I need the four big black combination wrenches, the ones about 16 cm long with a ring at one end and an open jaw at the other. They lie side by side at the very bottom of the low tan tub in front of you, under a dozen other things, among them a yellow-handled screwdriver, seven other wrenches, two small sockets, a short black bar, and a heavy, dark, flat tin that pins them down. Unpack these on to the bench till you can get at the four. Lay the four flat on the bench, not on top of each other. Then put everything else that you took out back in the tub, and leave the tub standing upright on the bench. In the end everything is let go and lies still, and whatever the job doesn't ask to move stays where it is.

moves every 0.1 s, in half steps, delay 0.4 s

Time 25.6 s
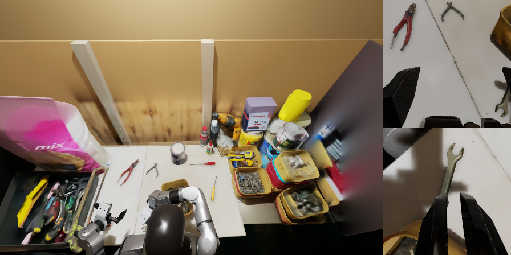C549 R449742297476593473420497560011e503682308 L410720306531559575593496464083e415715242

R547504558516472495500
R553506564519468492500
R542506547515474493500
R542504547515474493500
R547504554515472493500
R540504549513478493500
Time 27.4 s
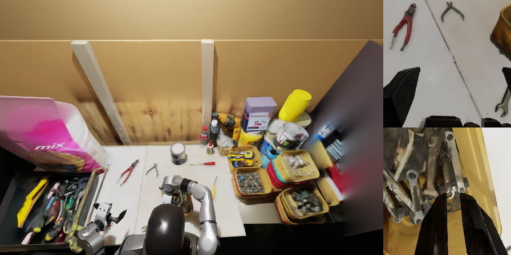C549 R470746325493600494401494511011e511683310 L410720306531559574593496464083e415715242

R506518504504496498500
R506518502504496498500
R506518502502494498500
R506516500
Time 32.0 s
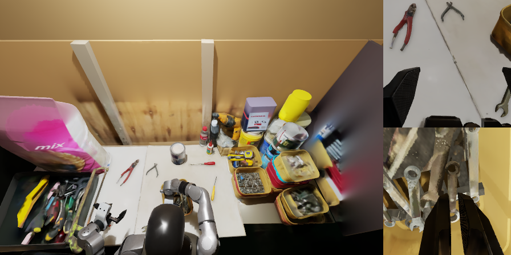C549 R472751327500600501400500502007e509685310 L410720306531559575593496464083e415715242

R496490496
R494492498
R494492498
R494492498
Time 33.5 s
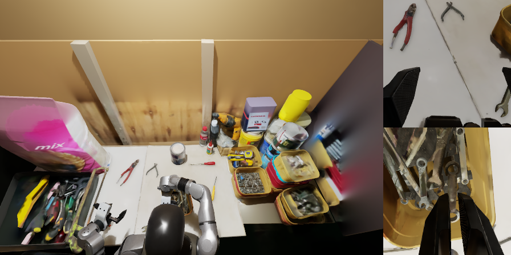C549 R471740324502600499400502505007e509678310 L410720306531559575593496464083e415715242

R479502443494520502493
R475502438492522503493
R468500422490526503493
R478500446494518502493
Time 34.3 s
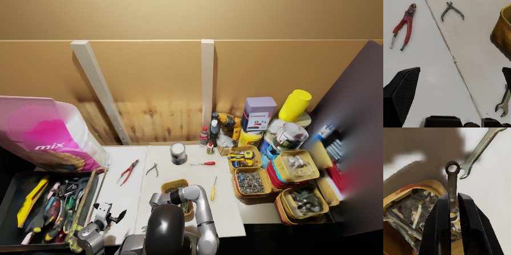C549 R461740298499599489405502532007e503676308 L410720306531559575593496464083e415715242

R493560485492522505493
R495580488494520502493
R498584502498514502493
R498572506500508502493
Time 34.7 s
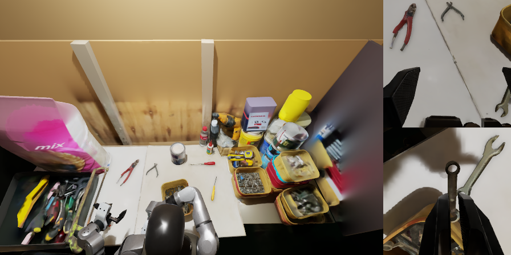C549 R458743291496599487409502541007e499679307 L410720306531559575593496464083e415715242

R498562506
R498554502
R498538500
R498522502
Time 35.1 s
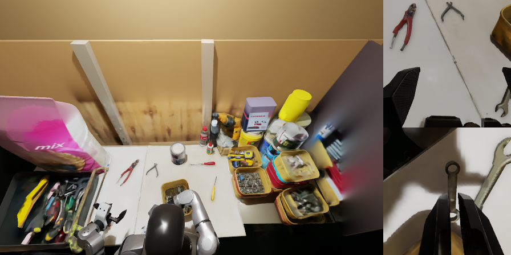C549 R458755288493598483414503551007e498688306 L410720306531559575593496464083e415715242

R498510500
R500506496
R500506494500496500514
R500506494500496500511
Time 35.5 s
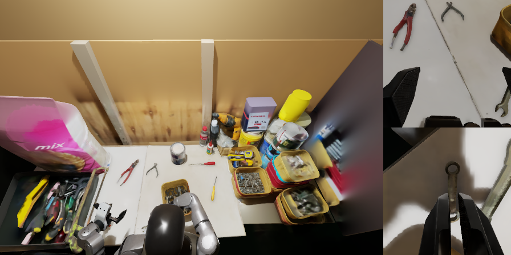C549 R457763289493598483415503553007e498693305 L410720306531559575593496464083e415715242

R500506494500498500508
R500502496
hold
hold
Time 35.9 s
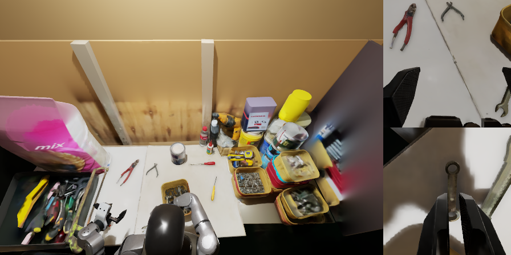C549 R457764290493598484415502552017e497694305 L410720306531559575593496464083e415715242

R500474500
R500446500500498500500
R502414504502484506500
R504400506503472512500
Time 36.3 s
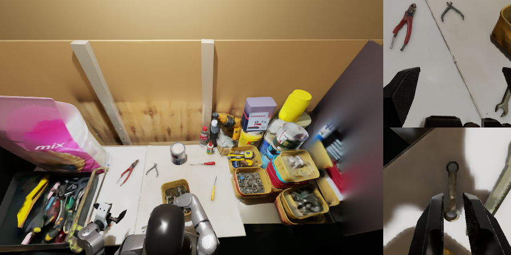C549 R457764289493598484415502552017e498693305 L410720306531559575593496464083e415715242

R512410523503466514500
R517424533501464514500
R510456523501476510500
R502478506500486506500
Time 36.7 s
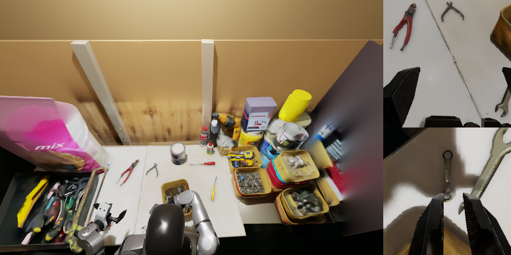C549 R458752293491599488412498547017e501686307 L410720306531559575593496464083e415715242

R496494494500494502500
R496494500
R496494502
R498494502
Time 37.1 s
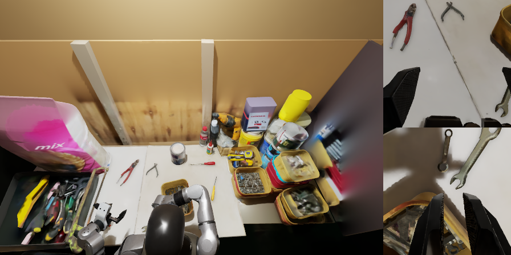C549 R461743298487598487406493534017e507678309 L410720306531559575593496464083e415715242

R498496502
hold
hold
hold
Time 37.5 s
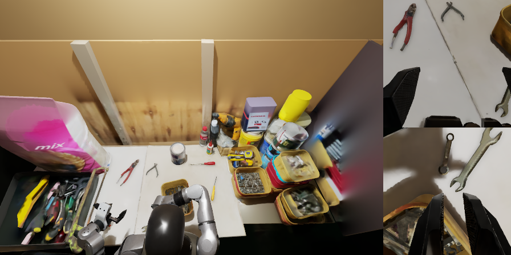C549 R460743297487598487406492533017e507678309 L410720306531559575593496464083e415715242

R505492516500494502500
R513486531502488506500
R520488553505480508500
R528494568505474510500
R525502560505476508500
R527506562505474508500
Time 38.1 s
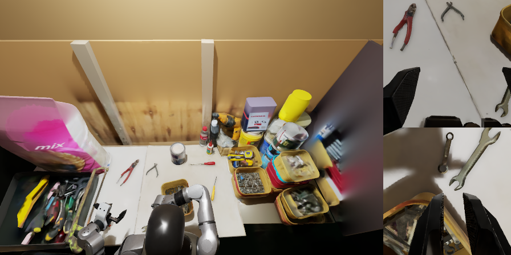C549 R461742299486598486405491531017e509678309 L410720306531559575593496464083e415715242

R527510566505474508500
R527510566504476506500
R523518556504480506500
R518522547504482506500
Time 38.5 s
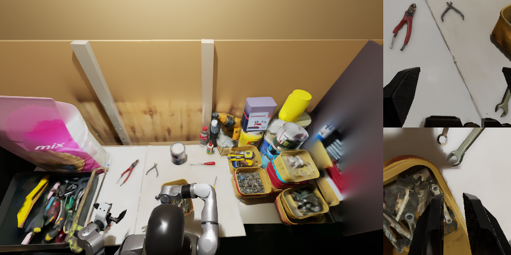C549 R465740309482597487403484518017e516678310 L410720306531559575593496464083e415715242

R513526537502484506500
R508518525502490502500
R505518514502494502500
R500522506500494502500
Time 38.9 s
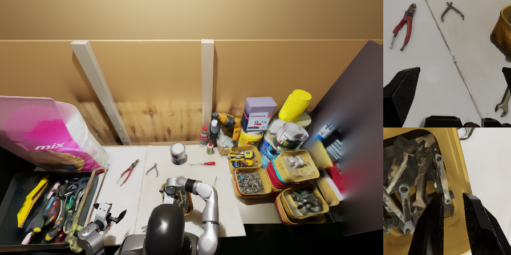C549 R468742320479597488402479504017e517681310 L410720306531559575593496464083e415715242

R500524504500494502500
R500520504500494502500
R502516504
R500516502500496500500
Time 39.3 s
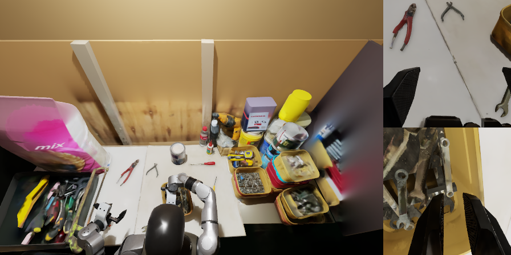C549 R469746324477597488403476496017e516685310 L410720306531559575593496464083e415715242

R500516502
R500518504500496500500
R502514502
R502510502
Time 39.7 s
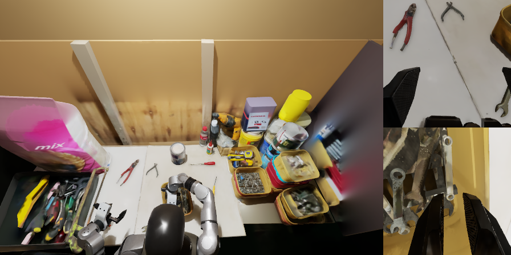C549 R469748325476596488404475492017e514687310 L410720306531559575593496464083e415715242

R504506500
R504504502
R502504500
R502504500
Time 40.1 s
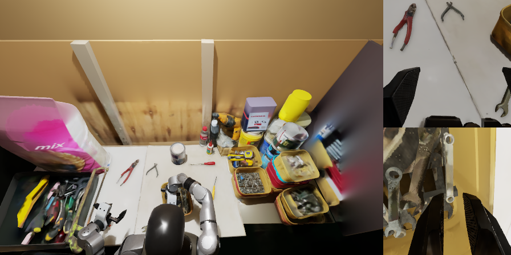C549 R468750325476596487404474490017e513688310 L410720306531559575593496464083e415715242

hold
hold
hold
hold
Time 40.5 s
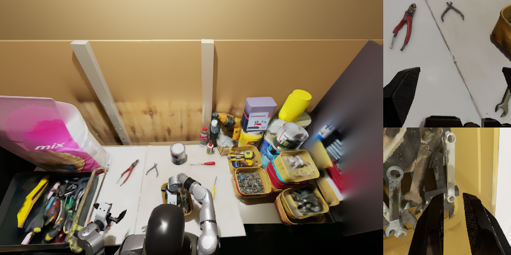C549 R469751326476596488404475490017e512689310 L410720306531559575593496464083e415715242

hold
R500510494
R497518488500500502500
R495526490
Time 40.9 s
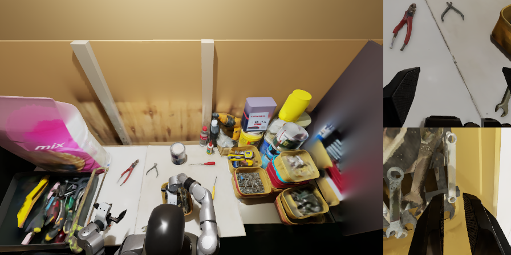C549 R468751325476596487404475490017e512689310 L410720306531559575593496464083e415715242

R496528494
R498524500
R498518504
R500516504
